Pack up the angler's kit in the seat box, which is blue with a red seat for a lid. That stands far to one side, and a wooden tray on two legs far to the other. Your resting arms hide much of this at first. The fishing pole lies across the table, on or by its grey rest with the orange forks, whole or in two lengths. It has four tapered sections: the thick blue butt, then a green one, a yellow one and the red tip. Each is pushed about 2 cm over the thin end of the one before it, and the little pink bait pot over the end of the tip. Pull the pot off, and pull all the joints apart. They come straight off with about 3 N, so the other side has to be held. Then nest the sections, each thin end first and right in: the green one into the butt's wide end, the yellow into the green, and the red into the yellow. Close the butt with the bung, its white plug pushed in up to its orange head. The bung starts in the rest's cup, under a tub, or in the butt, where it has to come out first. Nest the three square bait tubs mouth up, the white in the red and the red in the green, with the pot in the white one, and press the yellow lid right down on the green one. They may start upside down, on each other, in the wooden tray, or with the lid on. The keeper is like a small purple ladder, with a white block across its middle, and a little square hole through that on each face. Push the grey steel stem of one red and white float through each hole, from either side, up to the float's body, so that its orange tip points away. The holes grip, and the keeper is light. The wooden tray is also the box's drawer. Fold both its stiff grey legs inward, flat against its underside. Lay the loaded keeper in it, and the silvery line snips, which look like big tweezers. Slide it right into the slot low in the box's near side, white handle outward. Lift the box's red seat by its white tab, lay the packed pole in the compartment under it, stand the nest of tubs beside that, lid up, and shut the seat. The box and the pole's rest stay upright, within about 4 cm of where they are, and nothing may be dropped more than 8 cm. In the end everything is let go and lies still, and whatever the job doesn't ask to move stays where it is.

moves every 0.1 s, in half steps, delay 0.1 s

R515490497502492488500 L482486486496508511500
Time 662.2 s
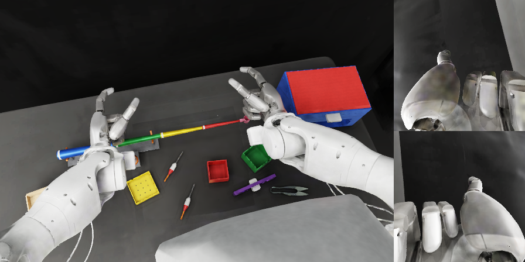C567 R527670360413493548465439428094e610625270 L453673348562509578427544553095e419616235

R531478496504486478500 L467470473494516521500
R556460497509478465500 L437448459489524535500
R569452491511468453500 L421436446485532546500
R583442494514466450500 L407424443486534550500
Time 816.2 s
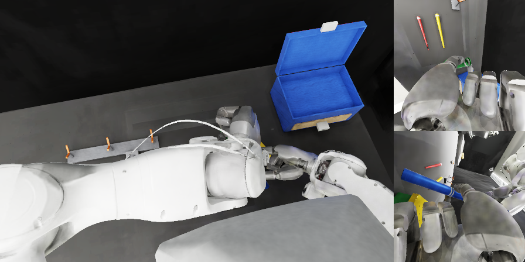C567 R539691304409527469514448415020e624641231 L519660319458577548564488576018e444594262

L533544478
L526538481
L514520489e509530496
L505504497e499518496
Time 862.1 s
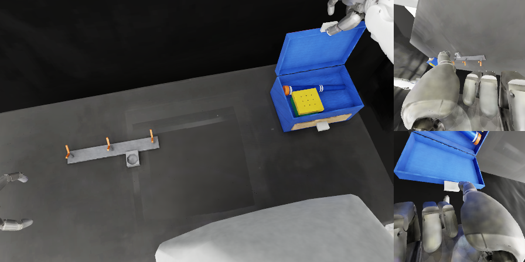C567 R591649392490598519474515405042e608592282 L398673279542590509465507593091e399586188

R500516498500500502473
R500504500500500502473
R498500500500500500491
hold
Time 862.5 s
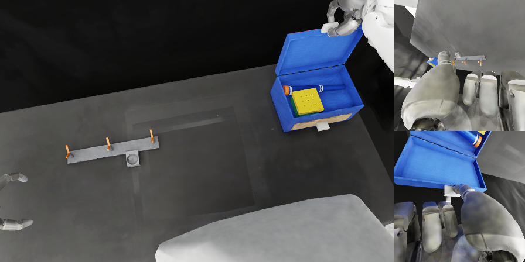C567 R591652392489598518474515405013e608593281 L398673279542590509465507593091e399586188

hold
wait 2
R509498485508500502500
R516496471516500501500
R523498454524502503500
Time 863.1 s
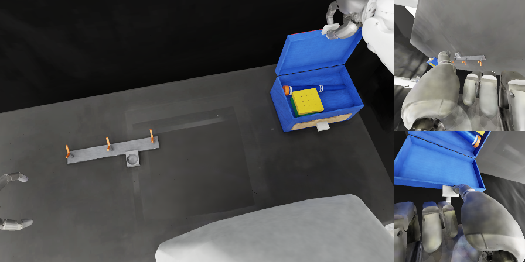C567 R591651390488597522475519405013e613593278 L398673279542590509465507593091e399586188

R524502441530502504500
R526510432534498505500
R521518427537494507500
R519524432538496501500
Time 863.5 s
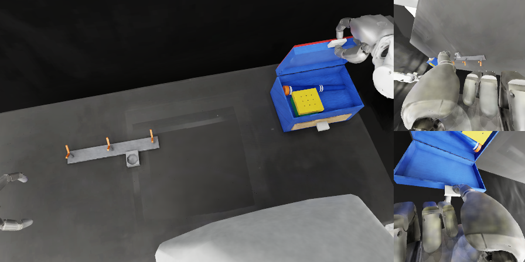C567 R594652377485588545475541412013e630595264 L398673279542590509465507593091e399586188

R519528436538500493500
R516534440536504501500
R515538442537506511500
R513548443536506515500
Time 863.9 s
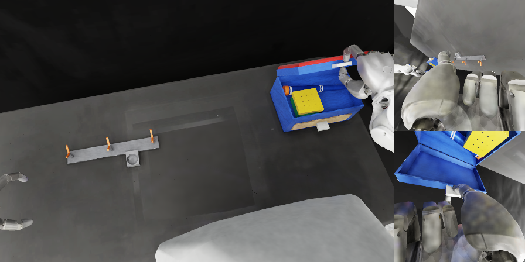C567 R598658364484570569474565428013e637599254 L398673279542590509465507593091e399586188

R511556445533504519500
R509556453525500517511
R521574445521500516511e493606442
R528578449511496518518e490606429
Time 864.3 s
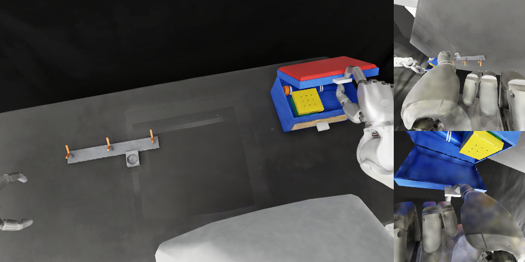C567 R599665356478551583465575444020e636610249 L398673279542590509465507593091e399586188

R529578455503492517515e484598424
R534574464499492516520e478586435
R529574469495492513515e472570454
R511560484496496507516
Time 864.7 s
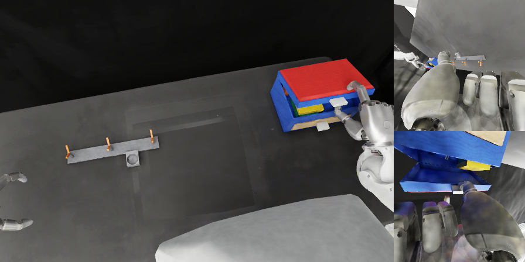C567 R605679349467545583459572444048e632629238 L398673279542590509465507593092e399586188

R505548495498500502511
R504536501500500500511
R502526502500500502507e471536492
R502524502500500502509
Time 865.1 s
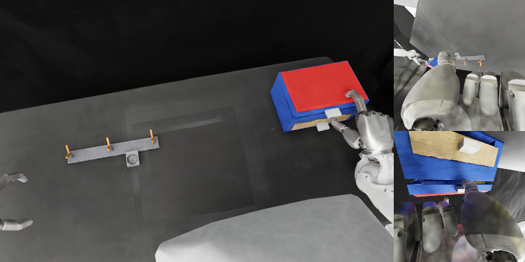C567 R606687349467546583459572444062e627636237 L398673279542590509465507593092e399586188

R500530500500498500506
R500514502
Re493510495
Re495506493
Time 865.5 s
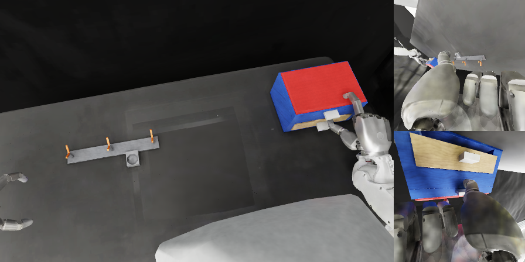C567 R606690349466545582459572444067e623640237 L398673279542590509465507593092e399586188

hold
hold
hold
hold
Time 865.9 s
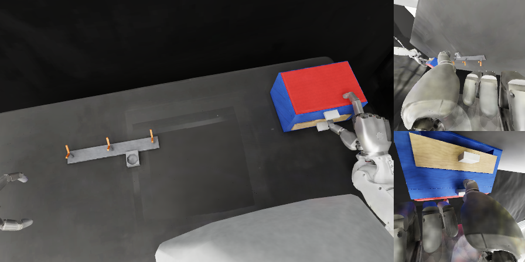C567 R606691349466546582459572444067e623640236 L398673279542590509465507593092e399586188

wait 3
R503500484
R507500467
R512494447500502500507
R514490438500502500507e525490436
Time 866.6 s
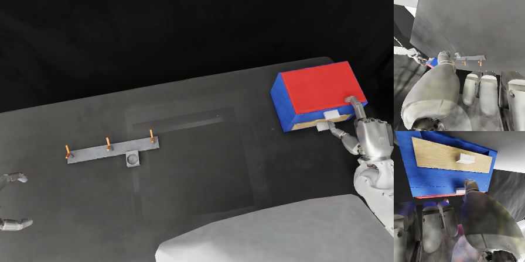C567 R607689343466545583459572444070e627638231 L398673279542590509465507593092e399586188

R514476442498500500515
R510460449498500500512
R511462463500500498513e527470456
R507474473498500500509e512484462
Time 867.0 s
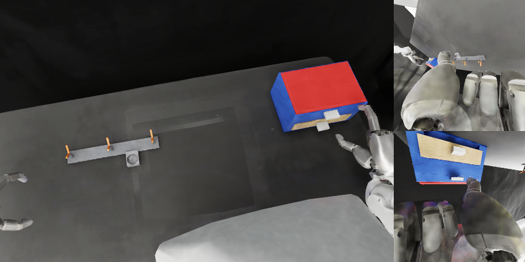C567 R610682333467545583459572444088e633633221 L398673279542590509465507593092e399586188

R501490486
R501500496
hold
hold
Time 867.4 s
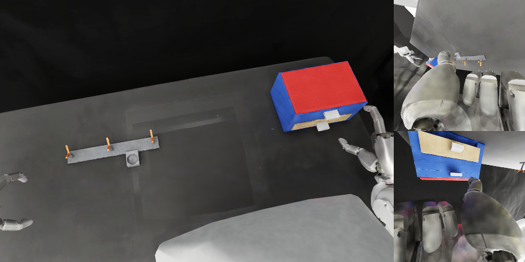C567 R610681331467546582459571443092e634632217 L398673279542590509465507593092e399586188

hold
hold
hold
hold
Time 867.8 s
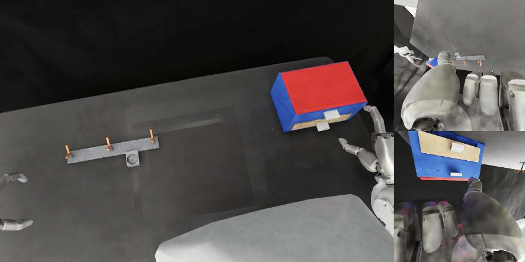C567 R610681331467546582459571443092e634632217 L398673279542590509465507593092e399586188

hold
hold
hold
hold
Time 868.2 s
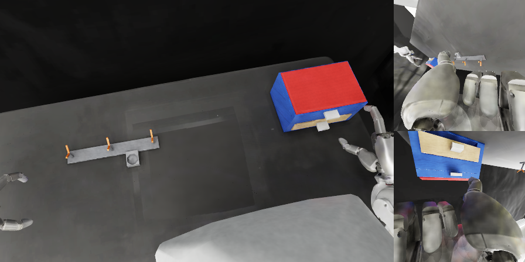C567 R610681331467546582459571444092e634632217 L398673279542590509465507593092e399586188

hold
hold
hold
hold
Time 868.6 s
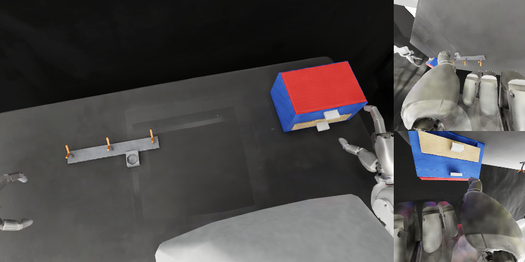C567 R610681331467546582459571444092e634632217 L398673279542590509465507593092e399586188

done
